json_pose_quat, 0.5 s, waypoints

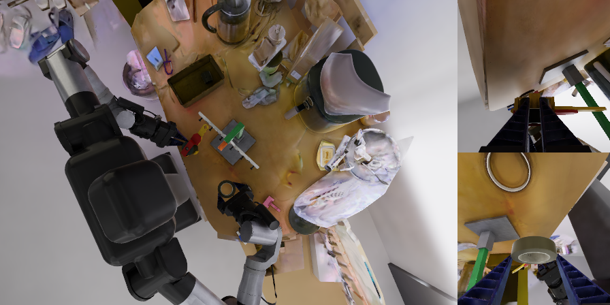R 250 -123 164, -13 50 -86, -98 -19 4, 70. L 177 131 70, 57 -54 -62, 82 37 44, 18. Camera 281 -58 1347, 3 5 -100, 90 -44 1
{"right": {"position": [0.250, -0.123, 0.164], "rotation": [0.154, -0.739, 0.619, 0.219], "gripper": 0.070}, "left": {"position": [0.177, 0.131, 0.070], "rotation": [0.435, 0.561, 0.704, -0.035], "gripper": 0.018}}

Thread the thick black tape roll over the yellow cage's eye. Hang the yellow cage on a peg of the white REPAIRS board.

{"right": {"position": [0.250, -0.101, 0.214], "rotation": [0.157, -0.698, 0.657, 0.235], "gripper": 0.029}, "left": {"position": [0.187, 0.110, 0.076], "rotation": [0.485, 0.615, 0.622, 0.003], "gripper": 0.000}}
